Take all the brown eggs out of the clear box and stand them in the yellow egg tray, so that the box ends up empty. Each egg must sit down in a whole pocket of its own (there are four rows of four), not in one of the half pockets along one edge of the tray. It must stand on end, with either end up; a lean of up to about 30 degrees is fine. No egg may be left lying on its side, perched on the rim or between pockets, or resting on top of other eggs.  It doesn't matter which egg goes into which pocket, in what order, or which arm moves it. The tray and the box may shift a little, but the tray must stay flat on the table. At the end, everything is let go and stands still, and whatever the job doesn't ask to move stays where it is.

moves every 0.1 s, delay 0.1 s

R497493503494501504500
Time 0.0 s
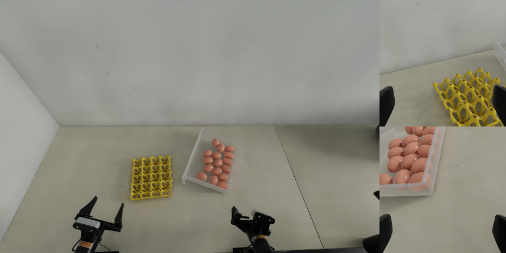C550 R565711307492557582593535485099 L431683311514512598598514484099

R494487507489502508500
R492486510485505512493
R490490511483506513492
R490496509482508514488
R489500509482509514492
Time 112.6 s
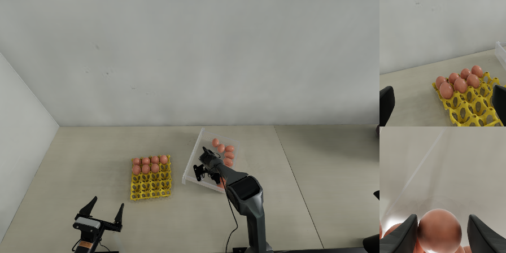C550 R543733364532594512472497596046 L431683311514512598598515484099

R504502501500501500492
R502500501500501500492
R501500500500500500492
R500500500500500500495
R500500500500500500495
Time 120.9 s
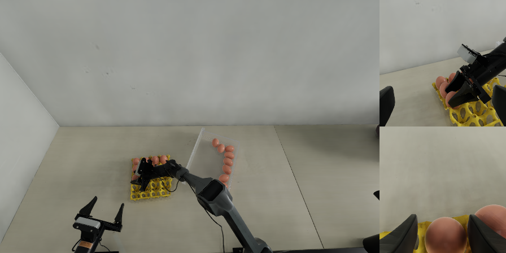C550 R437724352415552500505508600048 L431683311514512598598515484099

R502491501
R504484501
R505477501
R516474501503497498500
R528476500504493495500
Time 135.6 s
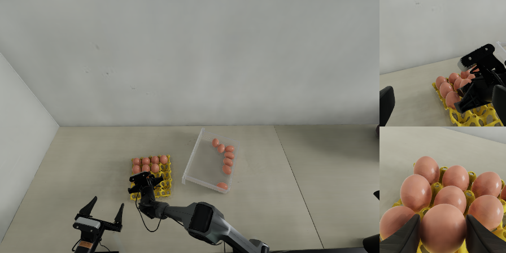C550 R451722355471551581591490539042 L431683311514512598598515484099

R502512501498500499514
R502511501498500499506
R502510501
R502510500
R502510500
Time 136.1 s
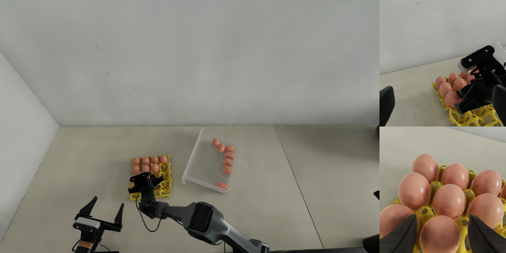C550 R452723355471551581591490539049 L431683311514512598598515484099

R502509500
R502506500
R501504500
R501503499
R501502499
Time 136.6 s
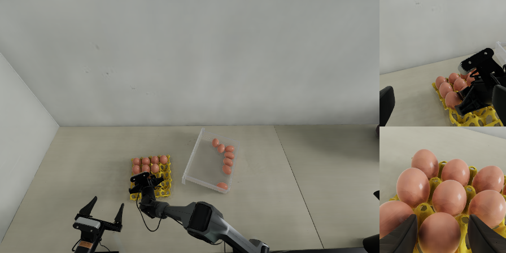C550 R452725355471552580591490540049 L431683311514512598598515484099

hold
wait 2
R500495499
R500490498
R499483496
R499476495
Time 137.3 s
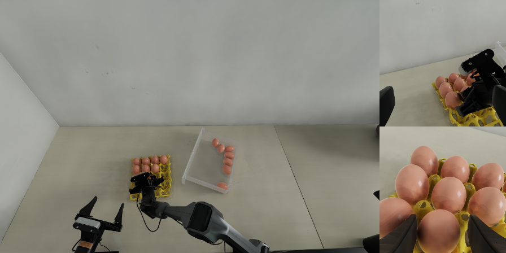C550 R452725355472553580591490539049 L431683311514512598598515484099

R509470495501501495500
R519466495501503491500
R532471494500505484500
R540477495498506479500
R545485495496506476500
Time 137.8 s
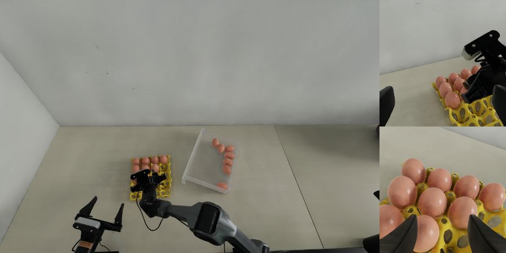C550 R458715354479556580591481537049 L431683311514512598598515484099

R547489495494506475500
R548492495492505476500
R549493496490505477500
R550494497488504478500
R550495497486503478500
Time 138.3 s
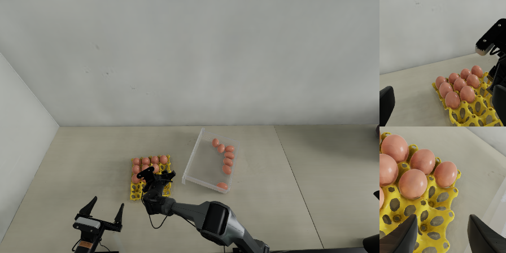C550 R478711352506567574581454536049 L431683311514512598598515484099

R550496496484501479500
R549497496483500480500
R548498495482499483500
R548498495481497485500
R547499494480495488500
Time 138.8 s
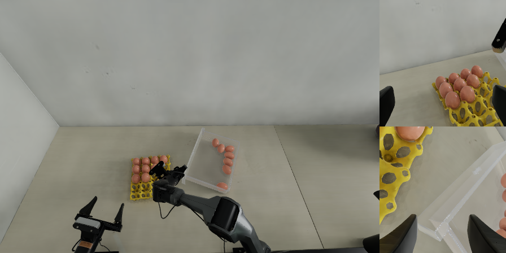C550 R497711352525578558567443548049 L431683311514512598598515484099

R547499494479494490500
R545500494478493492500
R545500494478492493500
R544501494478491495500
R544502494478490496500
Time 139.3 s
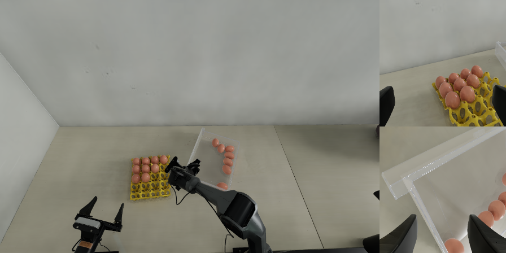C550 R514711351530587538556451567049 L431683311514512598598515484099

R543502493478489499500
R543503493478488500500
R542503493478487503500
R542504493479486505500
R540504493480485507500
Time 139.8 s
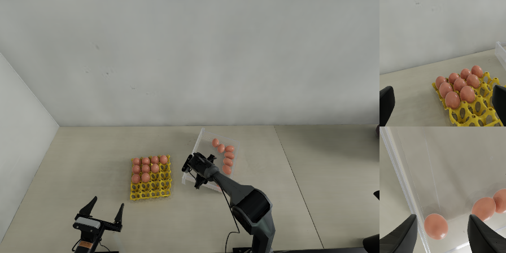C550 R532713351527595515545474586049 L431683311514512598598515484099

R535504493482485509500
R523502494488488507500
R518502495490488508500
R516502495491489509500
R513502496492489510500
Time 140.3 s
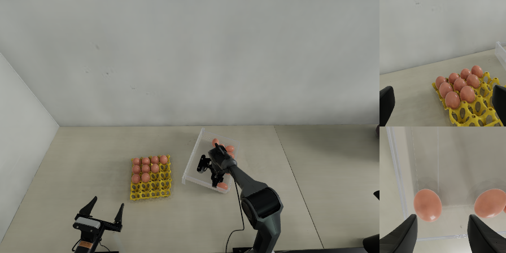C550 R546715350516599498529497596049 L431683311514512598598515484099

R512502496493489510500
R509502496494489510500
R507502496494490510500
R505502496495491509500
R503503496496490511500
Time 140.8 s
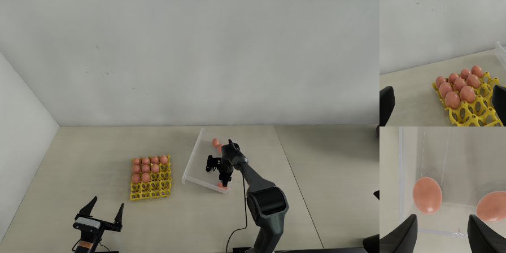C550 R551716350506600492518507598049 L431683311514512598598515484099

R502505496496488513500
R502505496496489512500
R500505497497490511500
R498504497497490510500
R497503497497493508500
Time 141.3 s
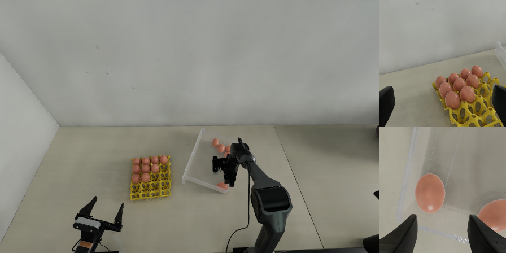C550 R553718350493599488503512599049 L431683311514512598598515484099

R496502497498496505500
R496500498499498503500
R497500498
R497500498
R497500498
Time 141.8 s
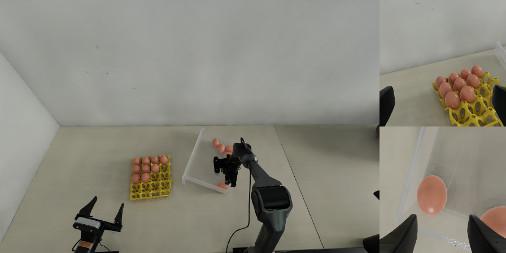C550 R552719349490599487498513599049 L431683311514512598598515484099

R498500498
hold
hold
hold
hold
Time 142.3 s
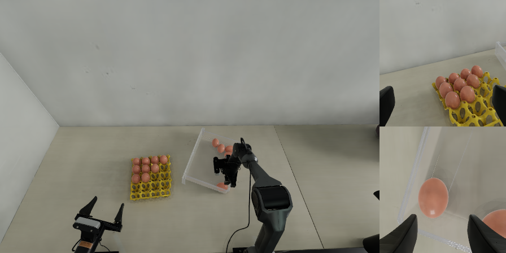C550 R552719349488598486498514599049 L431683311514512598598515484099

hold
R500512497494503502500
R500523494490506504500
R500523494490506505500
R499522495492505504500
R498519496493503504500
R498516496494502503500
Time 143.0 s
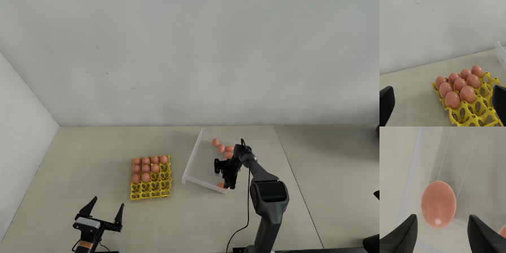C550 R552727346482595475503526597049 L431683311514512598598515484099

R498515497496501502500
R499512498
R499510500
R498509502
R498511502
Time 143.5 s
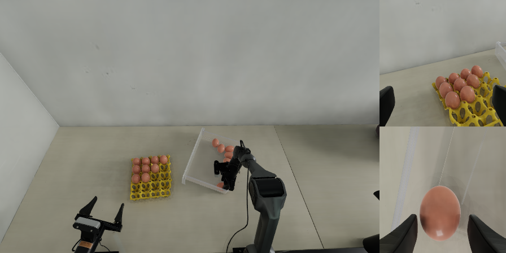C550 R551731345480594472504530595049 L431683311514512598598515484099

R498511502
R497511502
R497511502
R498508502
R499506501
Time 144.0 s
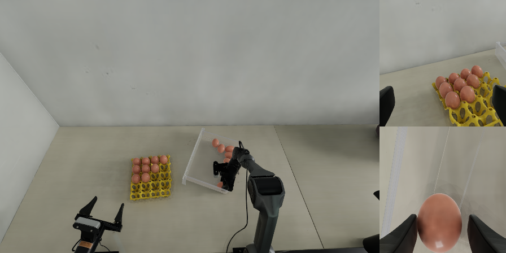C550 R551734346480594472504530595049 L431683311514512598598515484099

R499504501
R499504501
R498504501500499499495
R499504501500499499495
R499504502500500499492
R500502502501500499492
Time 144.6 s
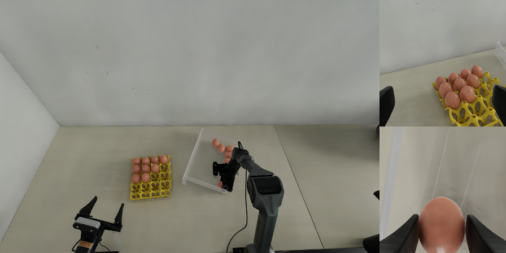C550 R550735345480594471504530595043 L431683311514512598598515484099

R501500502501500499492
R501500502501500499495
R500501502501500499495
R500500502501500500506
hold
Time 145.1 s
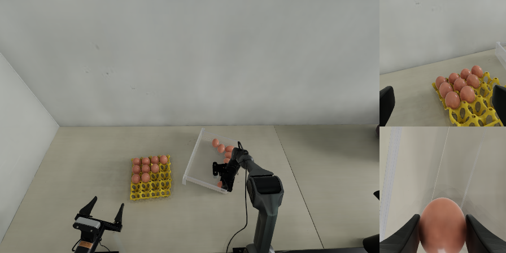C550 R550735345480594471504530595042 L431683311514512598598515484099

R496496506501503500500
R492493511500506500500
R486492517500510500500
R481491521500513500500
R477492521499515501500
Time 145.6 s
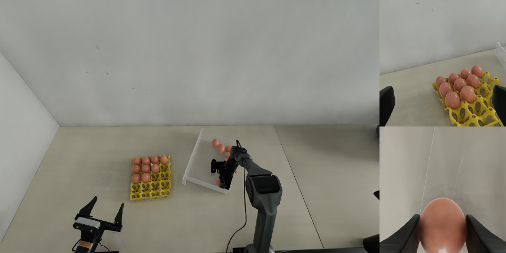C550 R548734350480595474510528595042 L431683311514512598598515484099

R475493521498515502500
R482494514498511502500
R484495512497510502500
R485495510497509502500
R485495511498509502500
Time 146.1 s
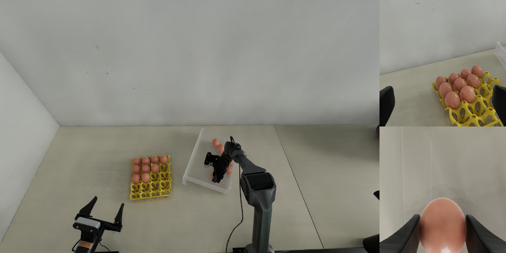C550 R540734358476595479527528592042 L431683311514512598598515484099

R489495506498507502500
R490497505498505502500
R491499505498505502500
R491499506499505502500
R491500505499505502500
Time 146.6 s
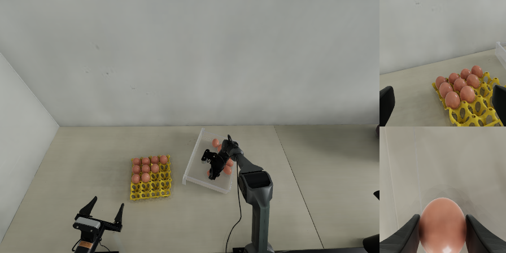C550 R537734361474594480534528589042 L431683311514512598598515484099

R493500503499503502500
R495500502
R496500501499501501514
R496500501499501501508
R497499501
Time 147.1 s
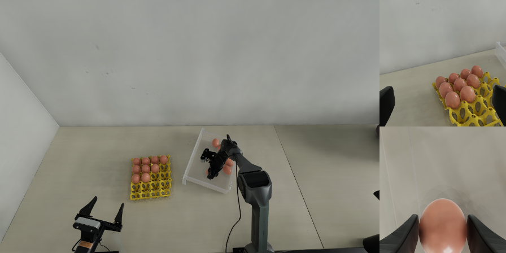C550 R536735361473594480536529588049 L431683311514512598598515484099

R498497501
R499497500
R500498500
R500498500
R501498499504501505500
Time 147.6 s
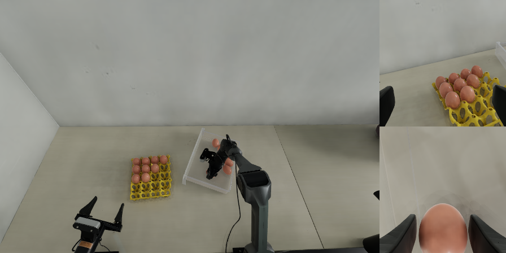C550 R535734362472594480537529588050 L431683311514512598598515484099

R501499498509502509500
R502499499513502512500
R504498503516503513500
R504497505517503513500
R504497504517503513500
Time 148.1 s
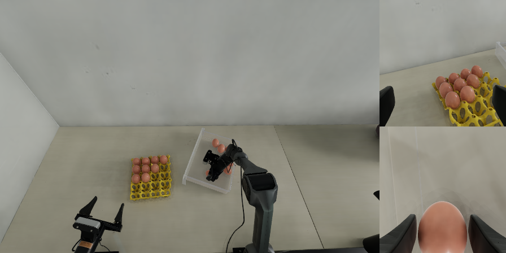C550 R535735360459591491536525590050 L431683311514512598598515484099

R504497504517504513500
R504497504518504512500
R504497504513503508500
R504498503508501503500
R503498502503501501495
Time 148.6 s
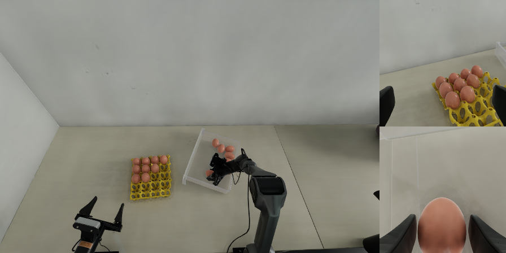C550 R535734361444582510536514592050 L431683311514512598598515484099

R503498500501501500495
R504499499501500499492
R504499499501500499492
R503499500501500499492
R502500500501500499492
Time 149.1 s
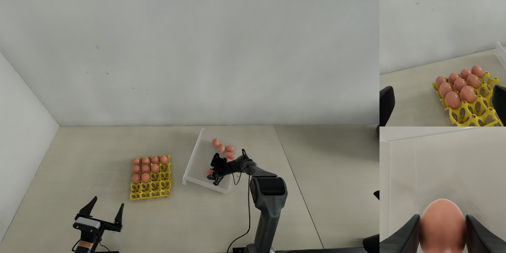C550 R535734362444582512537513592042 L431683311514512598598515484099

R501500500500500500495
R501500500500500500495
R500500500500500500506
hold
hold
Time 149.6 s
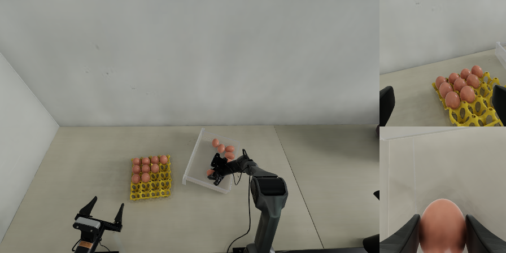C550 R536734362444582512537512592042 L431683311514512598598515484099

hold
R500491500
R500482501
R501470502
R501462503
R498464503502496498500
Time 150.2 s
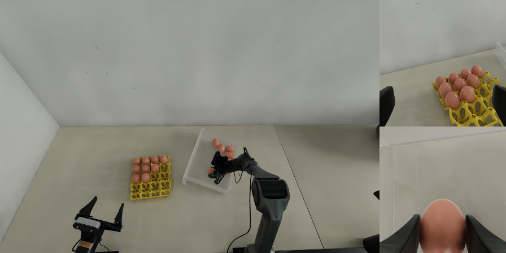C550 R536726363444582513537511592042 L431683311514512598598515484099

R495469502504493495500
R488477501507488492500
R482481501509484489500
R478484501510482488500
R477486502511482487500
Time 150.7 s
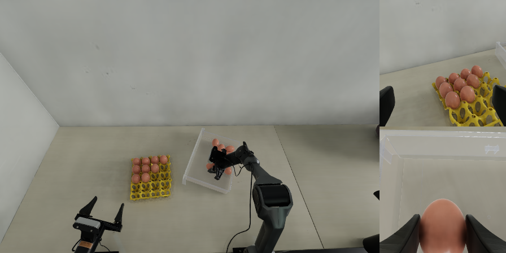C550 R533717364450586513525499597042 L431683311514512598598515484099

R477488503512483487500
R477489504513483487500
R477490506514483487500
R477490507514483487500
R476491507514483487500
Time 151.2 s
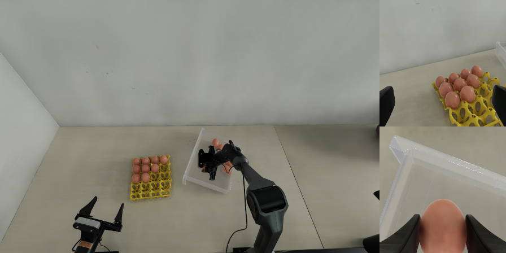C550 R523714363462591515497483598042 L431683311514512598598515484099

R476491507514483487500
R475491507514483487500
R475492508515484487500
R475493508515484488500
R474494508514484488500
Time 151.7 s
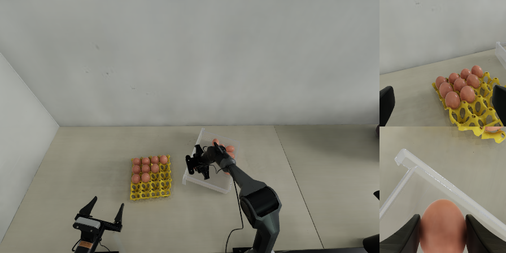C550 R513711364474594524464468588042 L431683311514512598598515484099

R474495508514483488500
R473496508514483487500
R473498508514483487500
R473498507514483488500
R472498507514483488500
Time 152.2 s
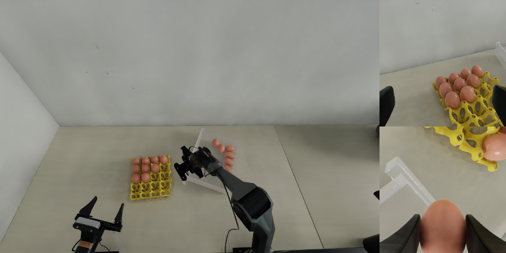C550 R502709364483592535438463569042 L431683311514512598598515484099

R472498508514483488500
R471499508514483488500
R471499507514482488500
R471499507514482488500
R471499507514482488500
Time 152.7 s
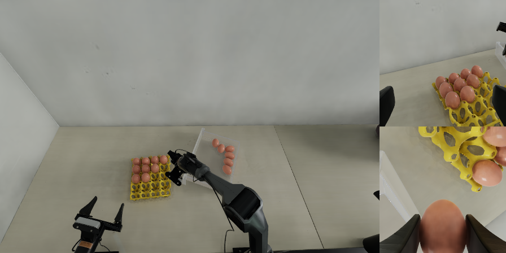C550 R493710365488588545419465547042 L431683311514512598598515484099

R470500507514482488500
R470500506514481488500
R471501505514481488500
R474501505514482489500
R480500505511486493500
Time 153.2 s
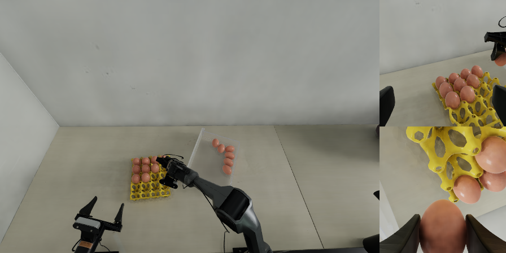C550 R483711366490582557405475520042 L431683311514512598598515484099

R483500505510487493500
R484501503509487493500
R486503502509488492500
R487505501510486491500
R487506501510484490500
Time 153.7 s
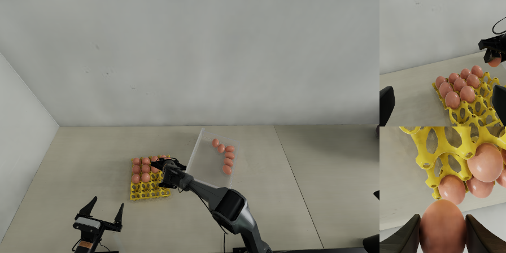C550 R478710367488575565401484500042 L431683311514512598598515484099

R490506501508487492500
R491506501509486491500
R492506500511484489500
R492506500510485490500
R493505499509487492500
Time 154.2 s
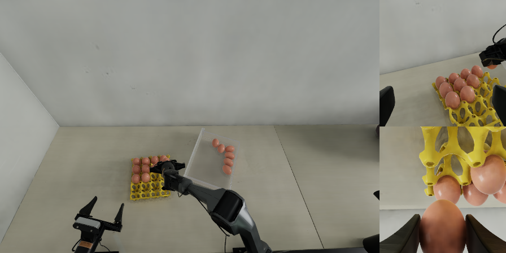C550 R476712367484567573403501477042 L431683311514512598598515484099

R494503499505492496500
R495502499502495498500
R495501499
R495501499
R495501499
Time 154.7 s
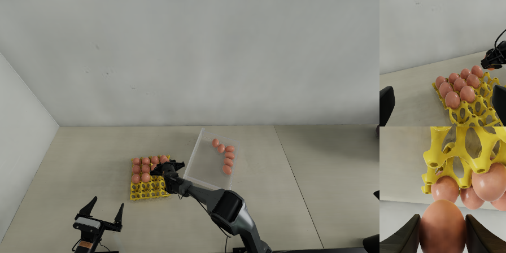C550 R475713367482565574404505472042 L431683311514512598598515484099

R496501499
R496501499
R497501499
R498501500
hold
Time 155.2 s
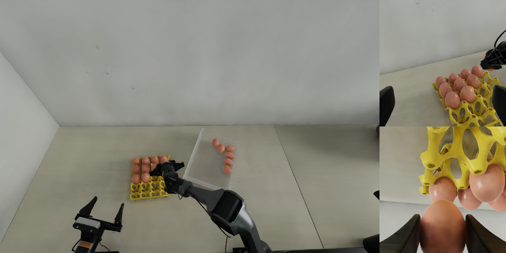C550 R475713367481565574405505471042 L431683311514512598598515484099

hold
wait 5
R498508504500502502500
R496517507499504505500
R496523508499505506500
R496525507498505506500
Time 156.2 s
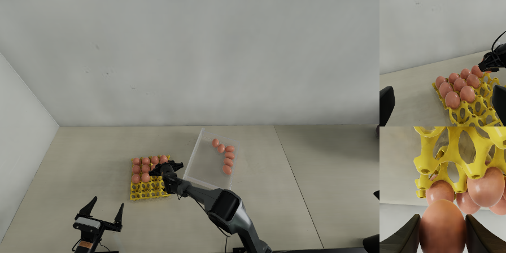C550 R473717368480564574404502473042 L431683311514512598598515484099

R498520504499503504500
R500515503
R502510503
R503508502
R504508500
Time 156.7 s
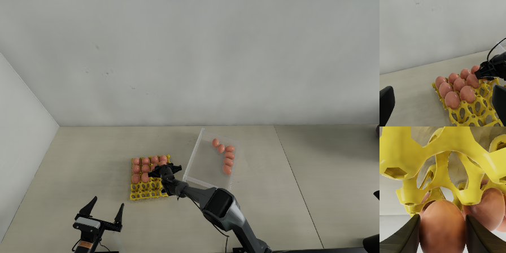C550 R471723369479564574403497474042 L431683311514512598598515484099

R504508499
R503507499499501499514
R503507499499501499506
R503506499
R503506499
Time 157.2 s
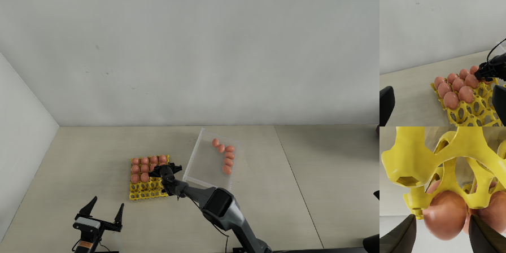C550 R472724370479564574403498475050 L431683311514512598598515484099

R503503499
R502502499
R502501499
R502493498
R502484497
